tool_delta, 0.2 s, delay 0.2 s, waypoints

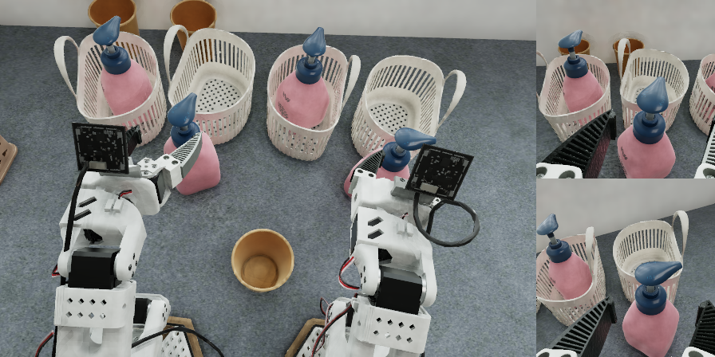R 159 357 192, 20 35 91, 97 3 -23, 58. L -97 356 214, 5 32 95, 100 -1 -5, 58. Camera 553, 6 90 42, 100 -6 0

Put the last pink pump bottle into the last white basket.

R498509495497501501499 L492505494498501501501
